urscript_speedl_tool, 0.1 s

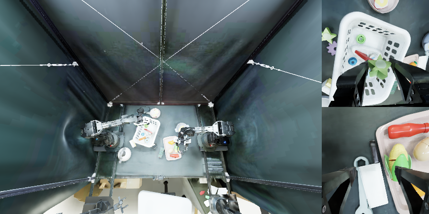R 218 1170 171, 10 90 -43, -98 16 11, 56. L -116 1098 364, 31 93 18, 95 -32 2, 37. Camera 1269, 2 90 44, 100 -2 0

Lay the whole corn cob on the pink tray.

speedl(in_tool([0.038, -0.127, -0.015, -0.11, -0.23, 0.19]), a=5) # right
rq_move(18) # right
speedl(in_tool([-0.017, 0.138, 0.047, -0.22, -0.03, 0.38]), a=5) # left
rq_move(255) # left
